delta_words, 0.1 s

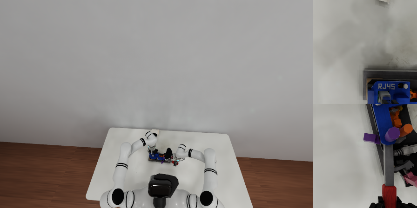R 176 1266 365, -1 100 2, 33 -1 94, 22. L -32 1209 433, -2 100 -9, 99 1 -10, 11. Camera 1338, 0 75 66, 100 0 0

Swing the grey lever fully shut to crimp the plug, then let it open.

R left 3 down 1 near 9 tipnear 1 cw 4 close 22 L right 0 close 11
